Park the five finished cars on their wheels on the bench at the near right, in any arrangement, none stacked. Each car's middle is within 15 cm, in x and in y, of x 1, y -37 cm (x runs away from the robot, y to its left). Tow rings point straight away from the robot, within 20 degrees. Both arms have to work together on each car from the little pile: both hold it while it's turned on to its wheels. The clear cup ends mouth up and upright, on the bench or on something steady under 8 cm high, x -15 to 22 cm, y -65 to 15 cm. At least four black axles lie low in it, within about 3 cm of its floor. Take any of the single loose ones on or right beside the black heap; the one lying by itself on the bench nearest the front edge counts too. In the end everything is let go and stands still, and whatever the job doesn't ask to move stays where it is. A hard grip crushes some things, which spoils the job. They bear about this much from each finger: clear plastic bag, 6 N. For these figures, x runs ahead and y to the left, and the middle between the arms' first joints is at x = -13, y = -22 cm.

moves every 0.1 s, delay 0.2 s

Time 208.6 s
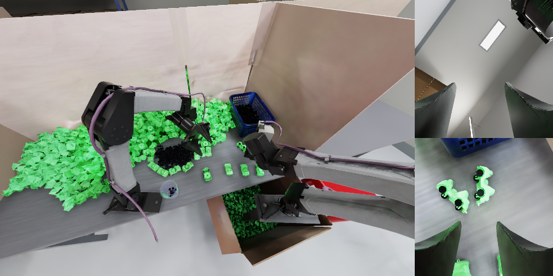C553 R554630327515558580598500481045 L499594306575526439554423534064

R502521501498494499500
R501520503498496498500
R498509513499497499500
R497501518500498500500
R495496517501498501500
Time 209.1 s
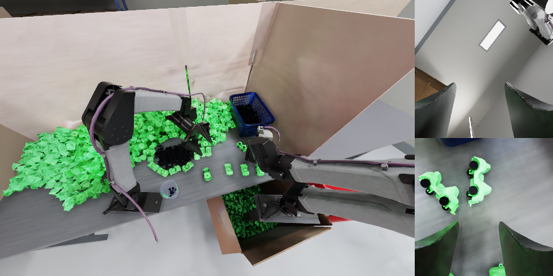C553 R557638329511558581599499487051 L499594306575526439554424535064

R493492519502498502500
R492490523503498503500
R492490520503498502500
R493492518502498502500
R494491518502498502500
